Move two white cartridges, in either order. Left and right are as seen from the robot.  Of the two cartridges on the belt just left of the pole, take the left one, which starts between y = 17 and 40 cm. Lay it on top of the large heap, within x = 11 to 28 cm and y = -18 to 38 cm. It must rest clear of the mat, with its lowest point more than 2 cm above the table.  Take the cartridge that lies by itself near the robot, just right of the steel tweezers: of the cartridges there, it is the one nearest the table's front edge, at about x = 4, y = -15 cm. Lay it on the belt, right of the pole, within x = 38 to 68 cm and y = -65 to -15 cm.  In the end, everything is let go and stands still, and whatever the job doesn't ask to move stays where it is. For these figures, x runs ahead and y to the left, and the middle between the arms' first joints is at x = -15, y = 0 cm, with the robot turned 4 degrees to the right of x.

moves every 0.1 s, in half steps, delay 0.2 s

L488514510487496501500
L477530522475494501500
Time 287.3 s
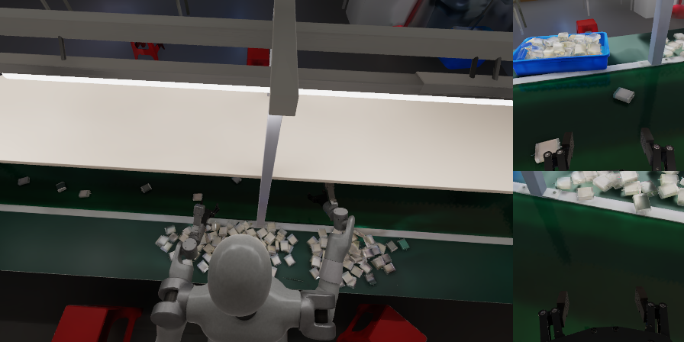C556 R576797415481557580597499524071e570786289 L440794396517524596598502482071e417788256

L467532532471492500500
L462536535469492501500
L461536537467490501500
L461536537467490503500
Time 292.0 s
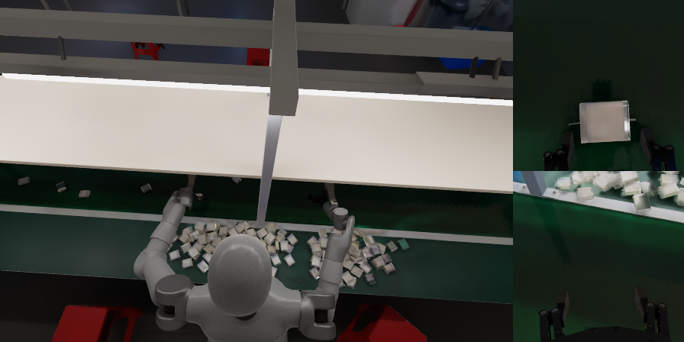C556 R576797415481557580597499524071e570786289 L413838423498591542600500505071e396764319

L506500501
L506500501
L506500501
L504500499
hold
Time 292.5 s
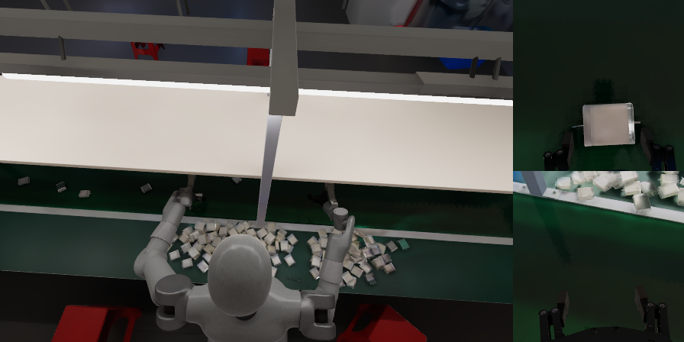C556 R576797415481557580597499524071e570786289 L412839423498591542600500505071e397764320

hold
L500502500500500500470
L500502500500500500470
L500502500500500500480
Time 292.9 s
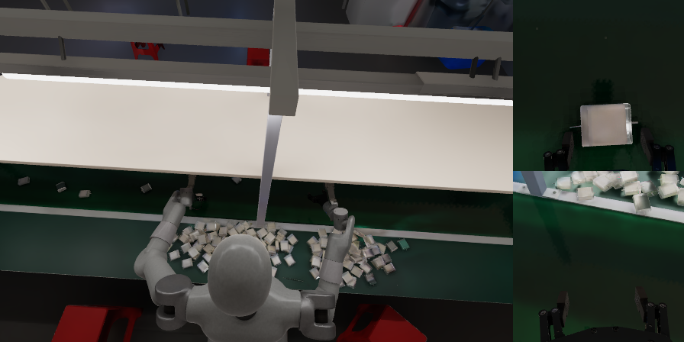C556 R576797415481557580597499524071e570786289 L413838423498590543600500505066e397764320

L500500500500500500492
L500500500500500500492
L500500500500500500492
L501474486
L500446471500502500490
L494426452
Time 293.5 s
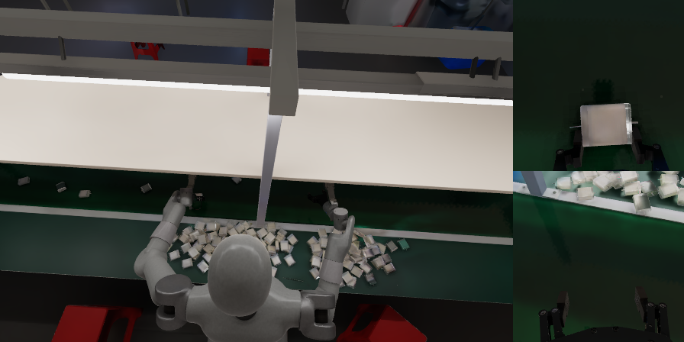C556 R576797415481557580597499524071e570786289 L413838423498591542600500505049e396764319

L491422437500504500490
L492440431e438476446
L492458433e437464450
L488472434501504504490
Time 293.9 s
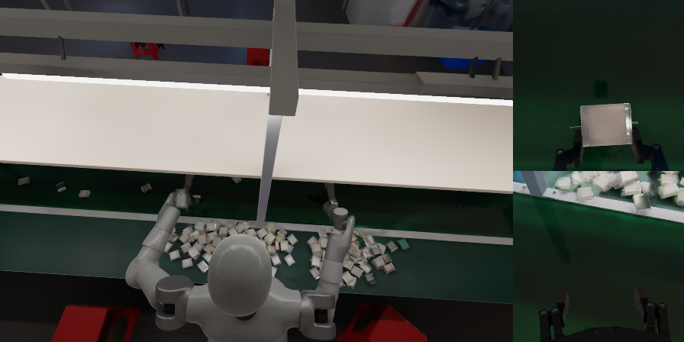C556 R576797415481557580597499524071e570786289 L413824412500591542600499503049e388764310

L492482431
L493490427
L493494427500504500490e454456449
L493496427e456448449
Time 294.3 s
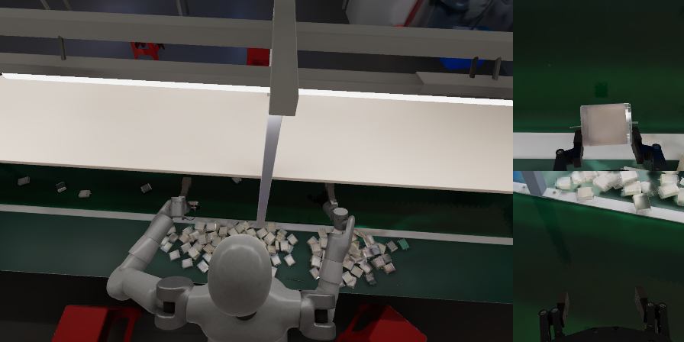C556 R576797415481557580597499524071e570786289 L412819399500590543600500501049e378758300

L490500424
L494502425498504502490
L494504425
L494506425
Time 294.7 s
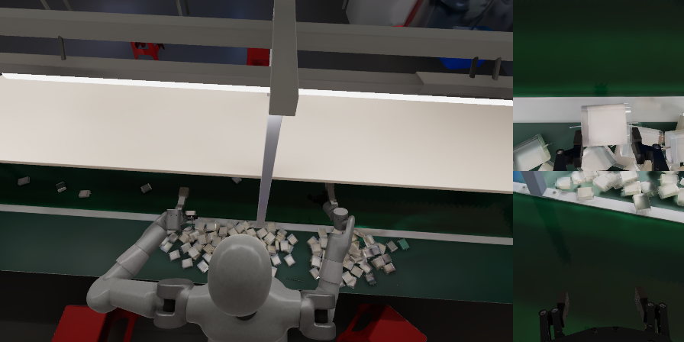C556 R576797415481557580597499524071e570786289 L411818385501590543600499500049e370749290

L495510429498504502490
L496506454
L495510466
L497516469
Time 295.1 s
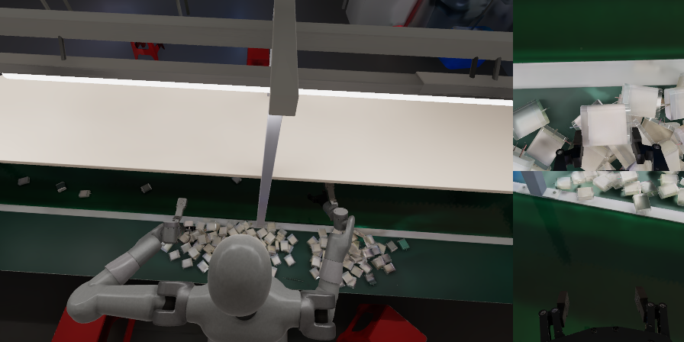C556 R576797415481557580597499524071e570786289 L411819371502591542600499498049e365737283

L495520466
L498516471
L498510479
L499510484
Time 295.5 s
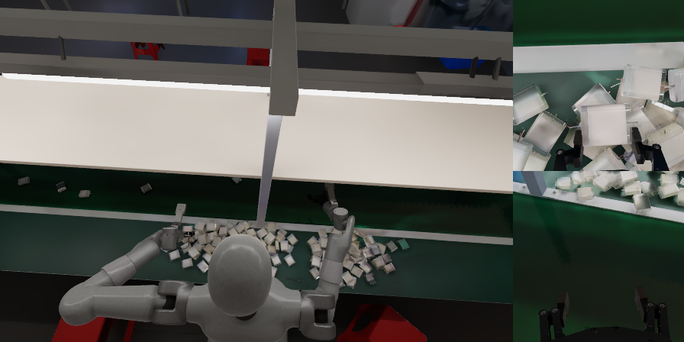C556 R576797415481557580597499524071e570786289 L410822366501591542600500497049e364733281

L499510487
L501512488
L498512489
L498512489
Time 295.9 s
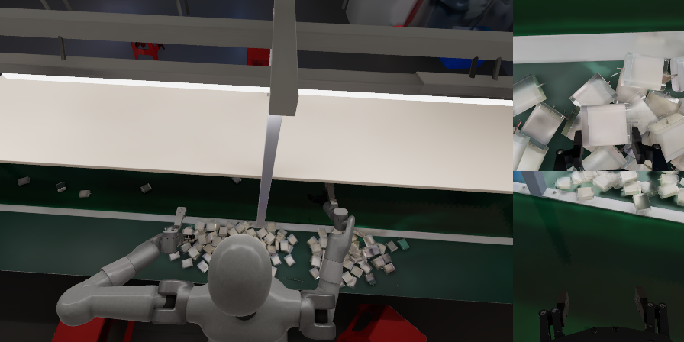C556 R576797415481557580597499524071e570786289 L410824363501591542600500497049e363731280

L498508491
L499502496
hold
hold
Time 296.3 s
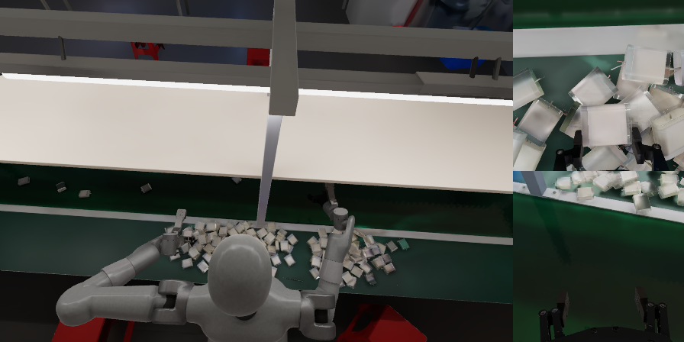C556 R576797415481557580597499524071e570786289 L410826361501591542600500497049e363730280

hold
L500500500500500500516
L500500500500500500516
L500500500500500500512
hold
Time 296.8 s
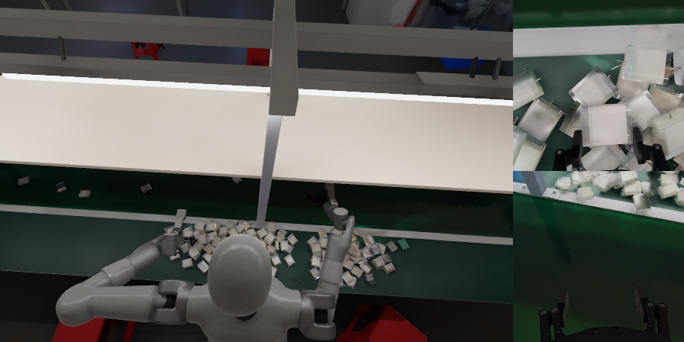C556 R576797415481557580597499524071e570786289 L410826361501591542600500497056e363730280

hold
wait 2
L499470494
L499440487
L497412487
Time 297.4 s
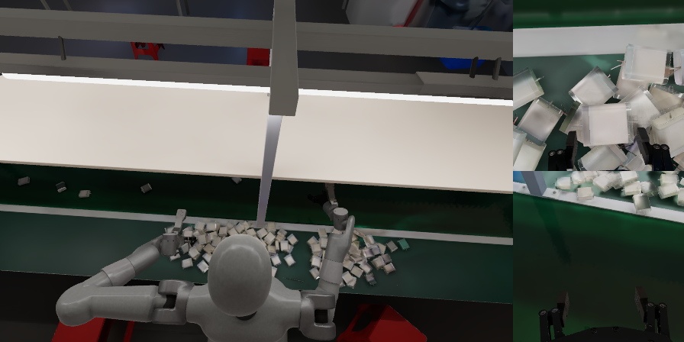C556 R576797415481557580597499524071e570786289 L410826361502591542600499497063e363728280

L497398485
L497434493
L496476501
hold
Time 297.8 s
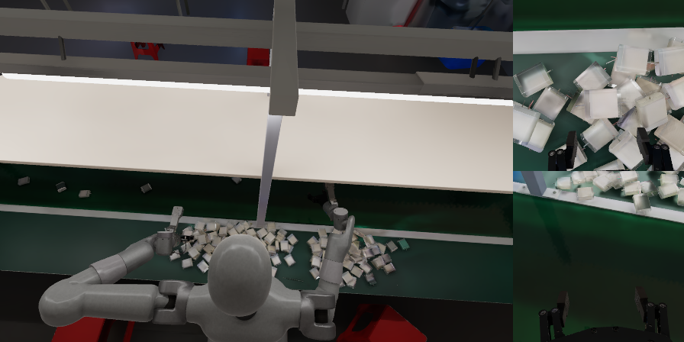C556 R576797415481557580597499524071e570786289 L410810357502591541600499497063e363711279

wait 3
R491504486498488498500
R482508471497476493500
R478512458496468489500
R475514454494464489500
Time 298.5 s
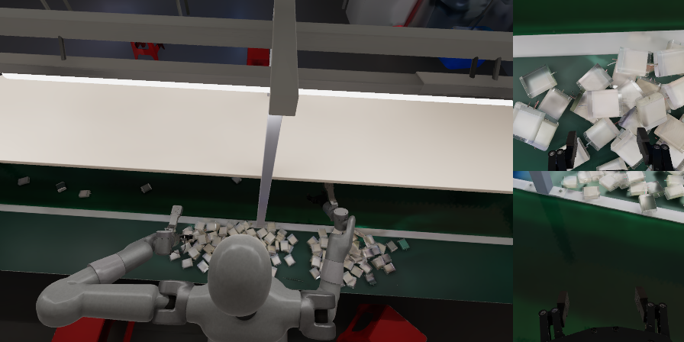C556 R574797413477558578595498530071e573786288 L410809358501591542600500497063e364708279

R477516454494462489500
R479516455494462489500
R479516455494464489500
R477516454494464489500
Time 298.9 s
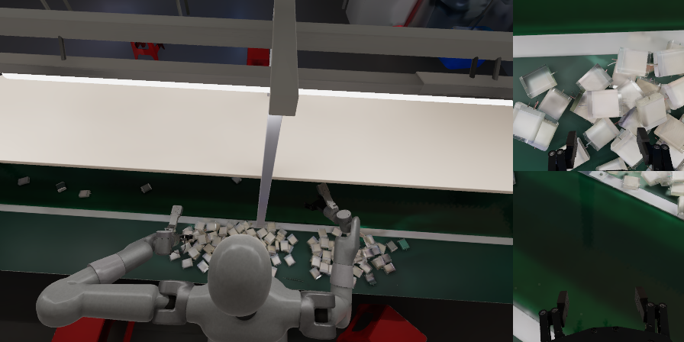C556 R569798406463561570586493551071e582782284 L410808358501591542600500497063e364708279

R477516454494464489500
R477516454494464489500e557454492
R477514454494464489495e559448494
R485516454495464485495
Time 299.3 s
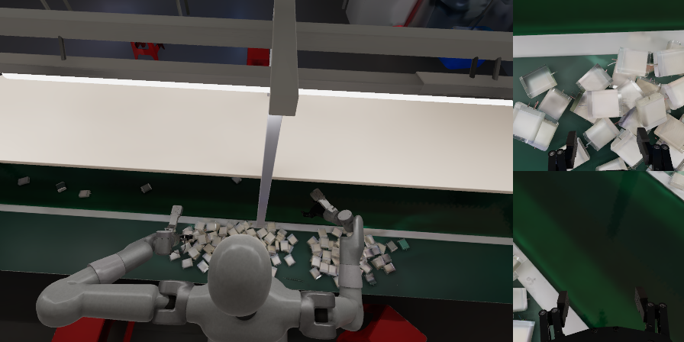C556 R562801395449567554566490574071e591776282 L410808358501591542600500497063e364708279

R479512457495462487500
R476510458494462489500e536454512
R480508461496464489500e538450514
R486510460497464487500
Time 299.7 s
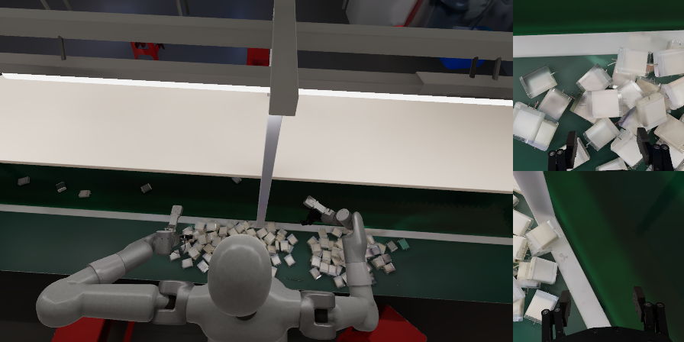C556 R556805386442573537543489590067e599768282 L410808358501591542600500497063e364708279

R482508461496464489500
R481508465496464489500e517466526
R481508467496464489500e520458529
R485506466496462489500
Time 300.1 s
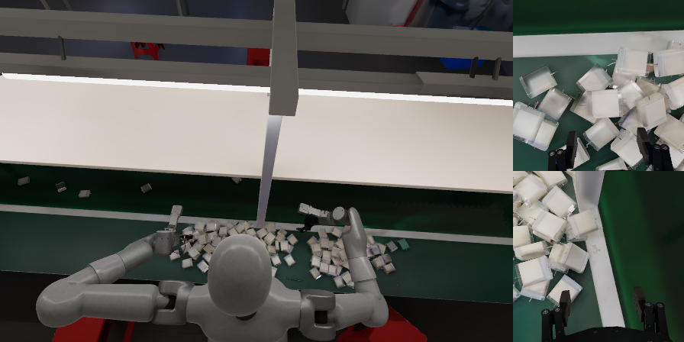C556 R551807377441578519517489598067e604761286 L410808358501591542600500497063e364708279

R484504470496462489500
R486504472496464489500
R487502475498464489495
R487502475499464487495
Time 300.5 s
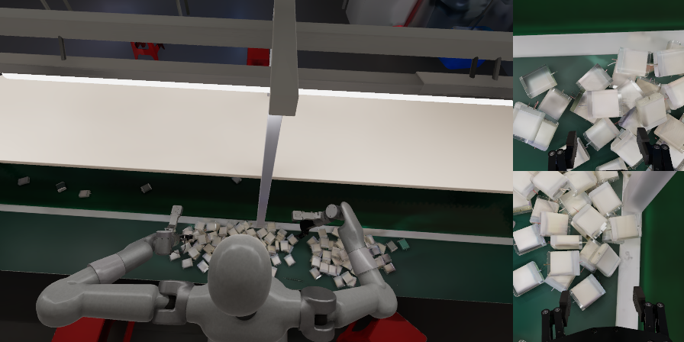C556 R547810369444583499489493599067e607753292 L410808358501591542600500497063e364708279

R487502477499464487500
R487500477498462489500
R480504469500462490500
R472508461504462491500
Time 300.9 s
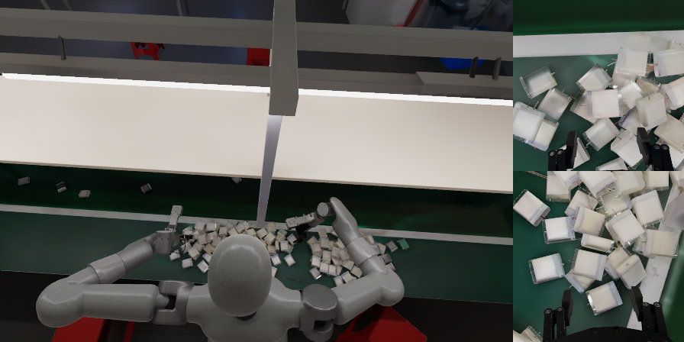C556 R544812362451586485466497594062e608743299 L410808358501591542600500497063e364708279

R462514447506464493500
R462520441505468495500
R466518450505474497500e497480512
R466522448503474497500e496478520
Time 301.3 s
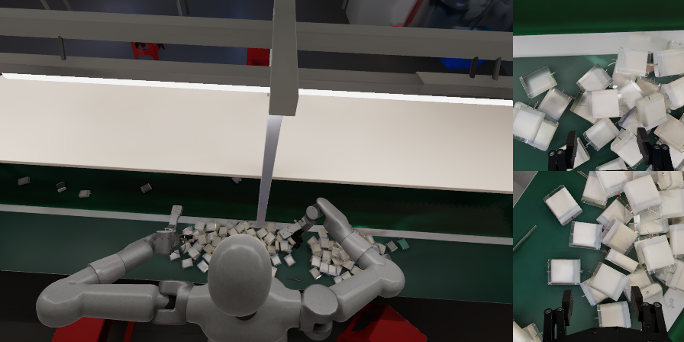C556 R538815353463589474441499581062e607738305 L410808358501591542600500497063e364708279

R466518450508470493500
R470514461505474495500
R472516459503476497500
R476518462505476497500e489486524
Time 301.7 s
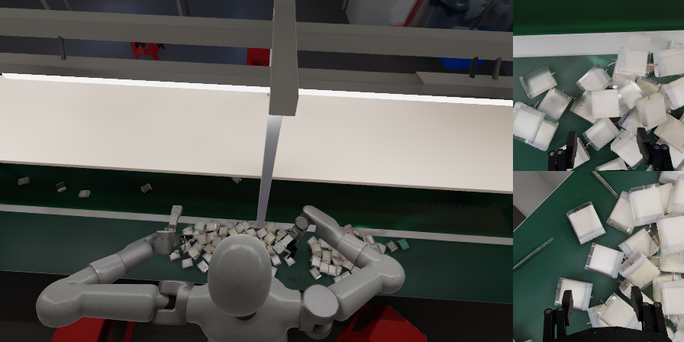C556 R532819342472591471427499568062e606736308 L410808358501591542600500497063e364708279

R474518460502476498500e488480526
R486506481503484497500
R487506485505488497500
R489508483504488499500
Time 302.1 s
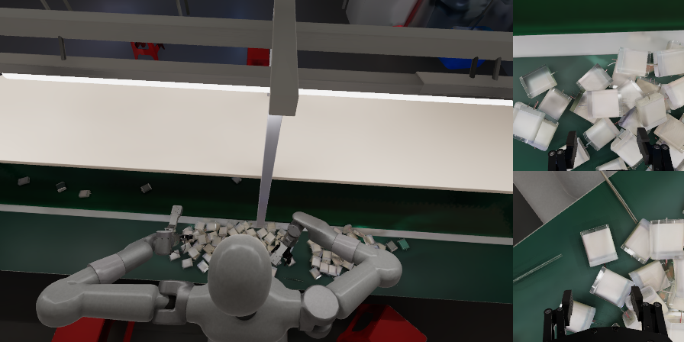C556 R527823335478592469417500556062e604735312 L410808358501591542600500497063e364708279

R488508481502488498500e487480522
R489508483500490498500e486474526
R491502492502490498500
R491504494502490498500
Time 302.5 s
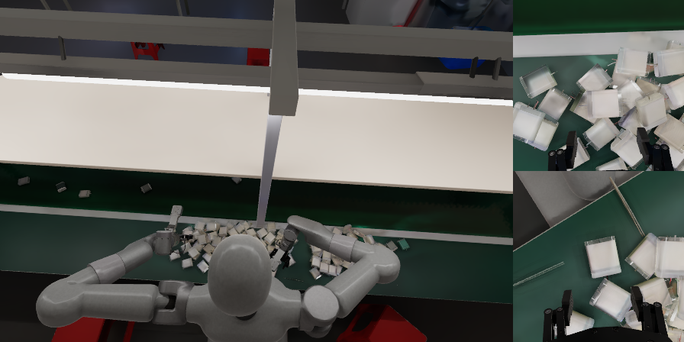C556 R525825331482593469413500550062e602733314 L410808358501591542600500497063e364708279

R492506490502490498500
R490506488502492498500e488480520
R494504490e490474518
hold
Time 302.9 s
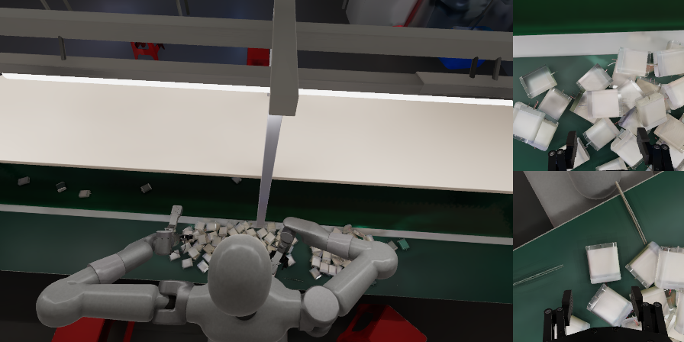C556 R524826330485594469410500545062e600731317 L410808358501591542600500497063e364708279

R499496504
hold
hold
hold
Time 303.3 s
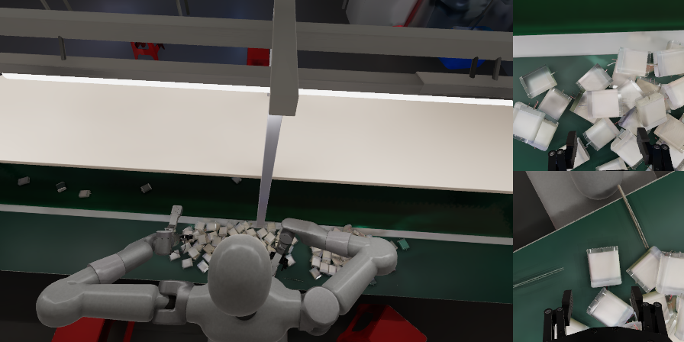C556 R523826329486594470410500543062e599729319 L410808358501591542600500497063e364708279

R492512490500496502494
R484526478500492500494
R480534469498490500490
R480532469498490500493
R485526476498492500495e479502520
R491524484e484498517
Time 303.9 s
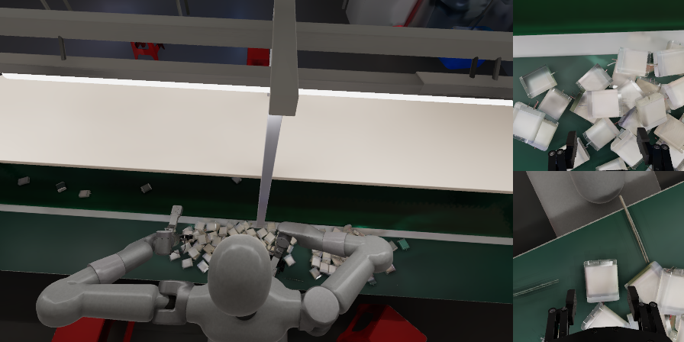C556 R520830325487594469408500539053e596731322 L410808358501591542600500497063e364708279

R497522493
R501520496
R499518494
R499514494
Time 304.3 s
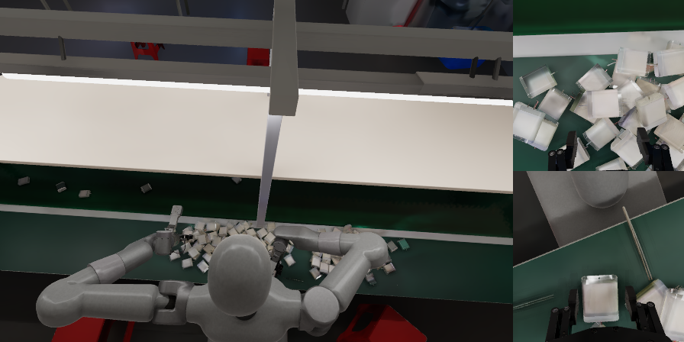C556 R518835323488594468407500536050e593732324 L410808358501591542600500497063e364708279

R499514494
R499516494
R499518494
R501512496
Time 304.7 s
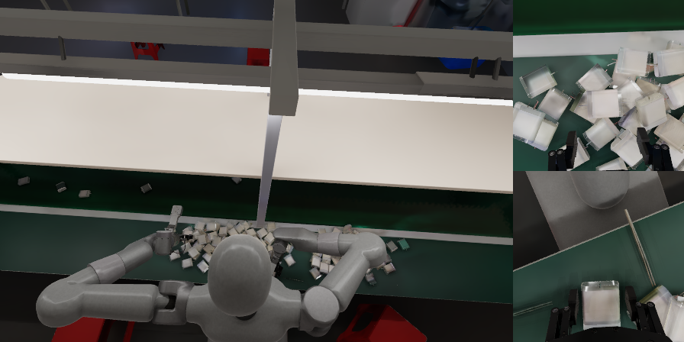C556 R518837322488594468407500536050e593733325 L410808358501591542600500497063e364708279

R502504498
hold
hold
R502502500500500500481
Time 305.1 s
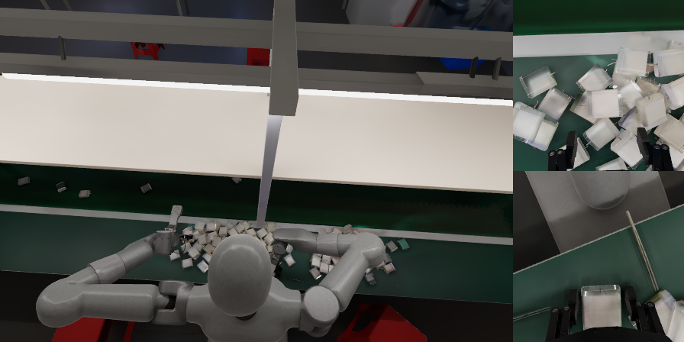C556 R518839321488594468407500536050e592734325 L410808358501591542600500497063e364708279

R502502500500500500481
R502502500500500500487
R500502500500500500492
R500502500500500500492
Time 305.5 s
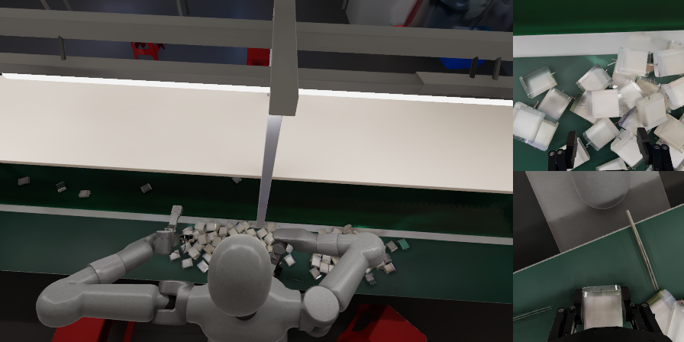C556 R518839321488594468407500536040e592734325 L410808358501591542600500497063e364708279

R500500500500500500492
R500478500
R500456500
R509436508502516500490
R517430514502534500490
R526430520502540500490
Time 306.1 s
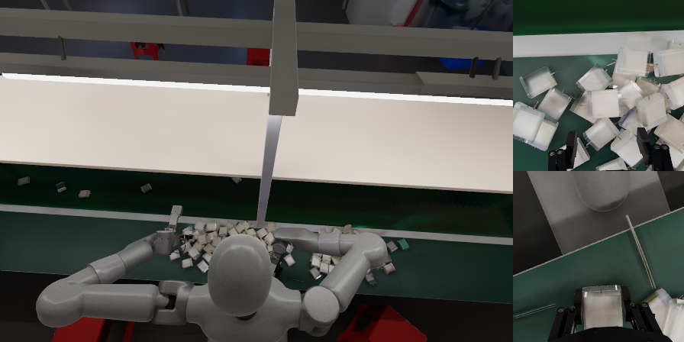C556 R518834320487594468407500538040e594732323 L410808358501591542600500497063e364708279

R527430524502538500490
R532436542502538500490
R534440559502540500490
R528460559502540498490
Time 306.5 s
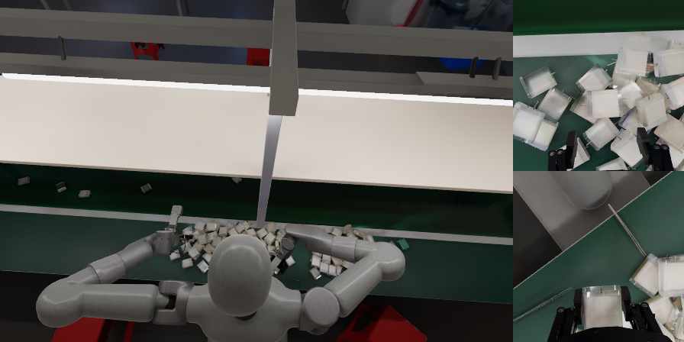C556 R523821324479594472421500561040e604725314 L410808358501591542600500497063e364708279

R521478554502540498490e513482476
R518490559500538500490
R523494573502538500490
R515498552502524500490
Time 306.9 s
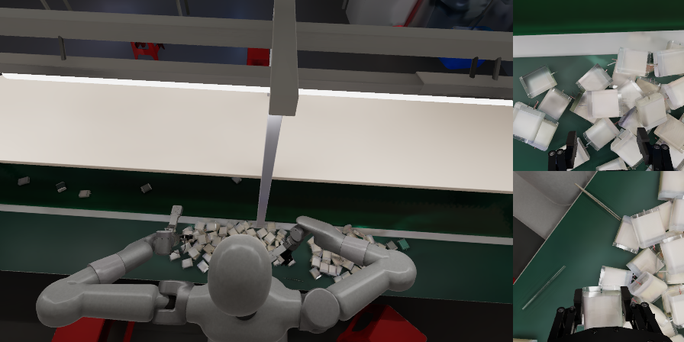C556 R527814333473594478438500578040e608722307 L410808358501591542600500497063e364708279

R514500548500522500490
R515500561500526500490
R515502561500524498490
R514502558500526500490
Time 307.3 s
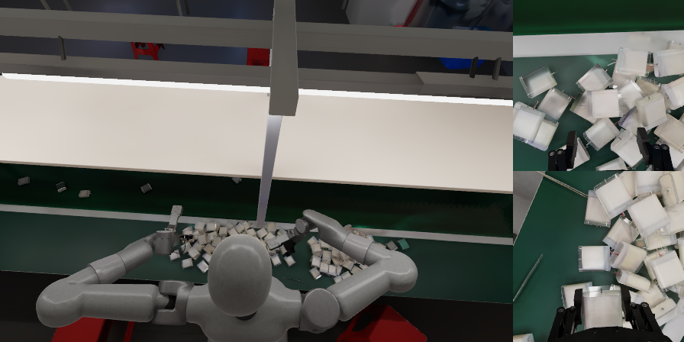C556 R531814344469594484455500589040e609722306 L410808358501591542600500497063e364708279

R515502565500528500490
R514502558500524500490
R512502560500524500490
R515502565500528500490
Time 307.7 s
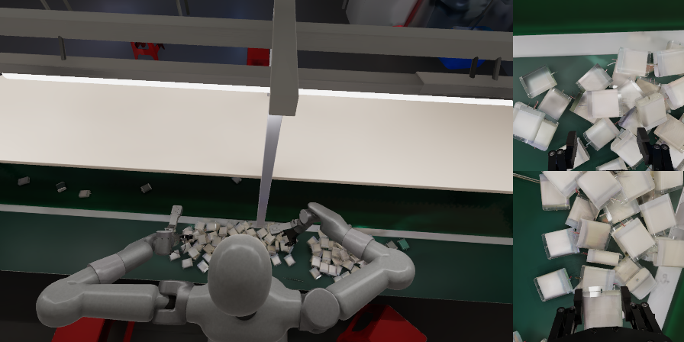C556 R535814357467594491473500596040e607722308 L410808358501591542600500497063e364708279

R514502558500524500490
R514502558500524500490
R514502567500528500490
R512502558500526500490
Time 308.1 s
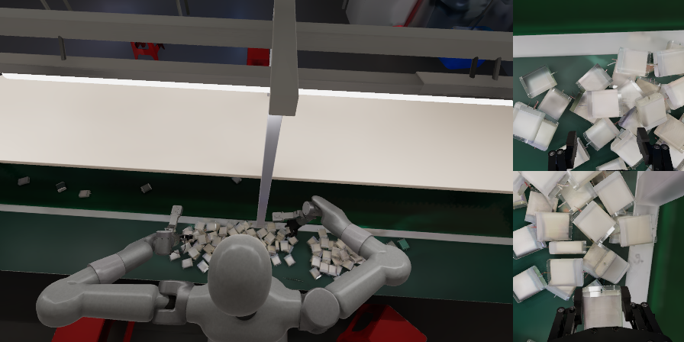C556 R538815371466594498493500600040e605723312 L410808358501591542600500497063e364708279

R512502558500524502490e489520514
R515502565500528502490e484524517
R513504554500524500490
R510504555500524500490
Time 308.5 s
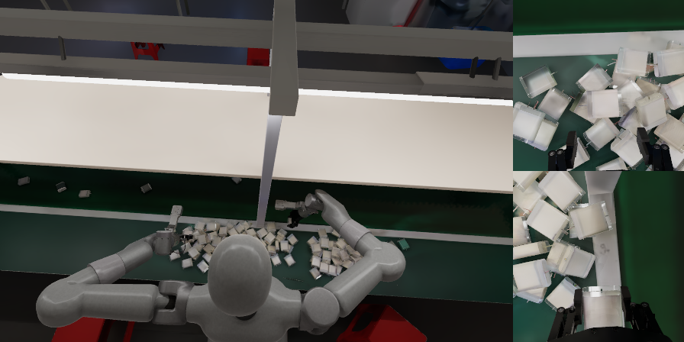C556 R542815383466594504512500599040e603726315 L410808358501591542600500497063e364708279

R513504564500528502490
R510502557500524502490
R509506551500528500490
R509508555500534500490
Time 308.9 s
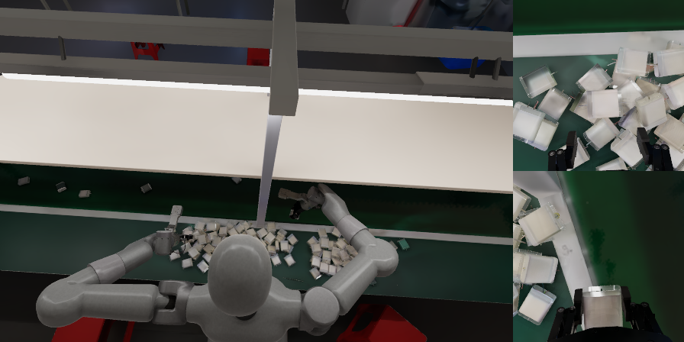C556 R546816395468594511531500595040e599729319 L410808358501591542600500497063e364708279

R512518558498534502490
R512526560498530502490
R512540556500522500490
R507548551500514500490e450540530
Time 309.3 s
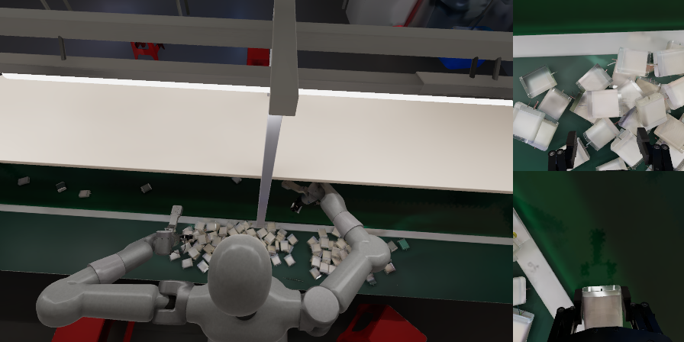C556 R549819407471594518552500586040e594732323 L410808358501591542600500497063e364708279

R506550546500510502490
R498536528497506503490
R498532518498506502490
R498530518500506500490
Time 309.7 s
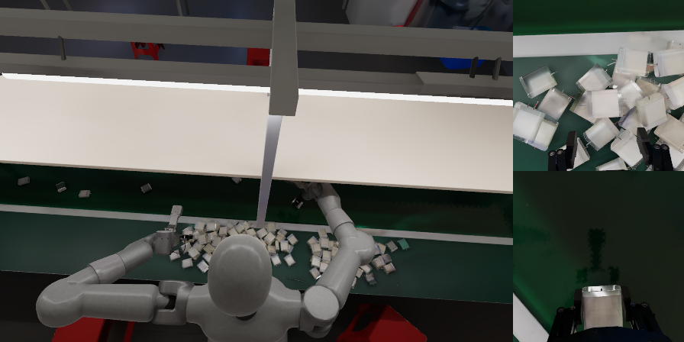C556 R553827417473594521560500580040e585738329 L410808358501591542600500497063e364708279

R499530516
R495524513500504502490
R496520509
R495516505500504502490
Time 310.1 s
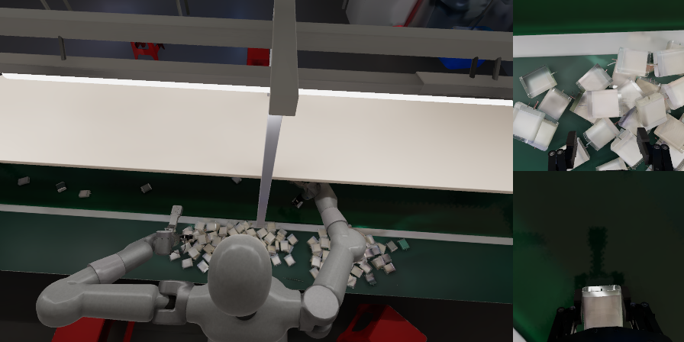C556 R554833421474594522563499577040e579742332 L410808358501591542600500497063e364708279

R495514505
R497512505
R494512507500502500490
R495514505
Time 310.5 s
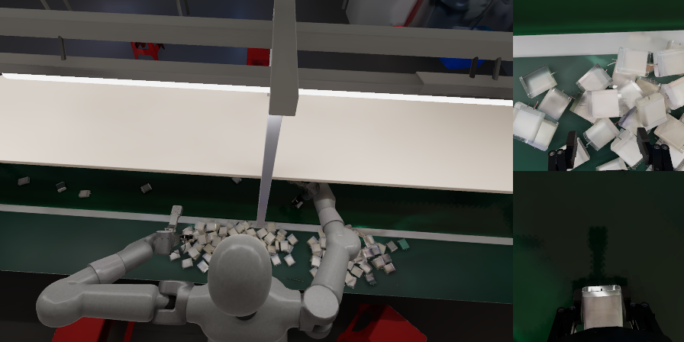C556 R554836422474594523565500576040e575744333 L410808358501591542600500497063e364708279

R495510503
R496504501
R496500499
R494500499
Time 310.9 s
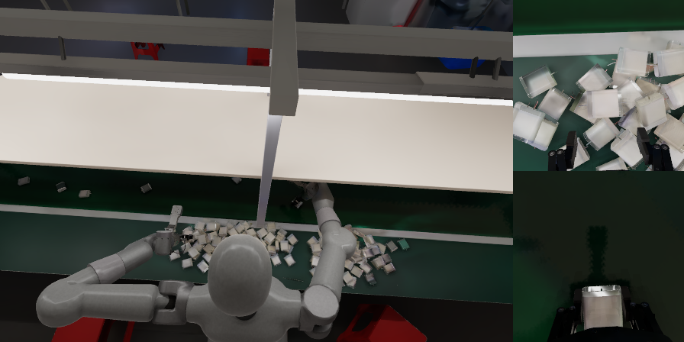C556 R554838423475594523566499575040e573745334 L410808358501591542600500497063e364708279

R494500499
R496498499
hold
R498500500500502502520
R500500500500502500520
R500500500500502500515
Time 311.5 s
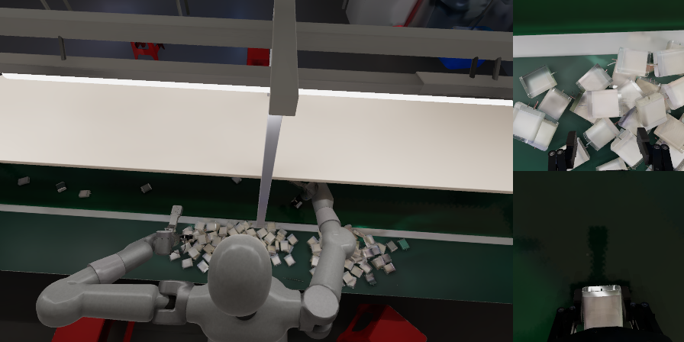C556 R554838423474594523566500575041e572745334 L410808358501591542600500497063e364708279

hold
hold
hold
hold
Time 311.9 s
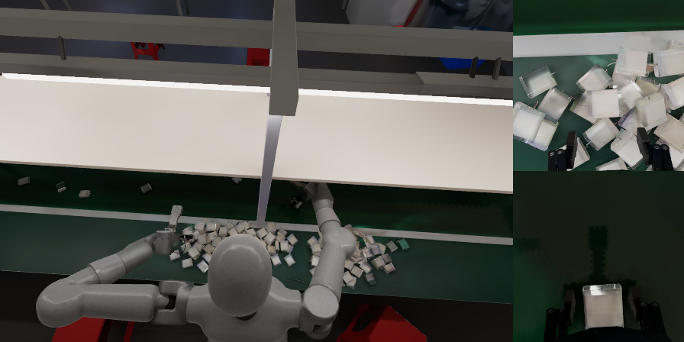C556 R554838423475594523566500575058e573744333 L410808358501591542600500497063e364708279

R503470497
R506440493
R515404497
R517390498
R510426500
R503470503
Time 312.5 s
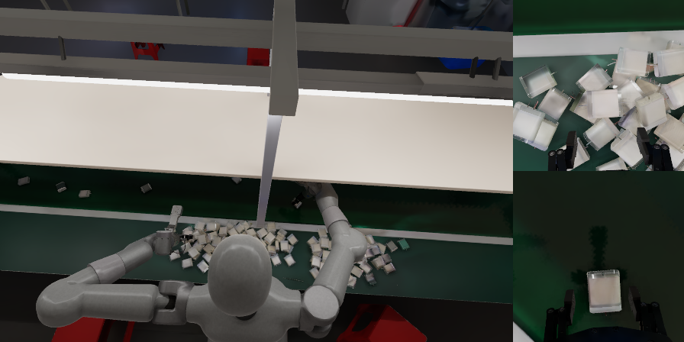C556 R555827421475594522567500575058e581739331 L410808358501591542600500497063e364708279

R500496500
hold
hold
hold
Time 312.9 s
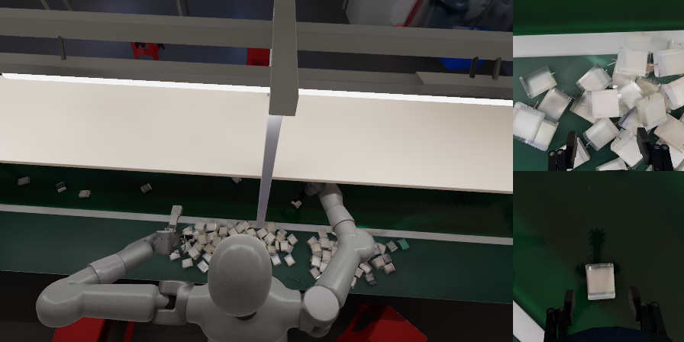C556 R556820421475594523566500575058e585736330 L410808358501591542600500497063e364708279

hold
hold
hold
hold
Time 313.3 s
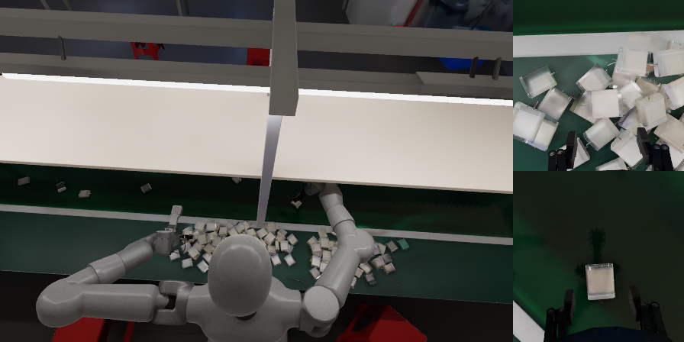C556 R556820421475594523566500575058e585736330 L410808358501591542600500497063e364708279

hold
hold
hold
hold
